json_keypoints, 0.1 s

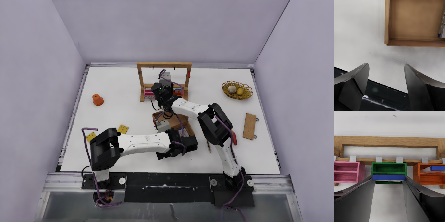R 478 27 95, 88 0 -47, 0 -100 0, 44. L 140 11 85, 45 20 -87, 40 -92 -1, 61. Camera -149 10 974, 50 0 -87, 1 -100 1
{"right": {"points": [372.2, 26.6, 151.2, 478.2, 58.3, 94.9, 478.2, -5.2, 95.1]}, "left": {"points": [85.9, -13.8, 189.4, 156.1, -26.6, 84.7, 123.6, 48.1, 85.5]}}

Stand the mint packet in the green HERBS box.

{"right": {"points": [372.4, 26.4, 151.4, 478.3, 53.0, 94.9, 478.4, -0.2, 95.1]}, "left": {"points": [85.9, -13.9, 189.4, 156.1, -26.5, 84.7, 123.7, 47.8, 85.5]}}
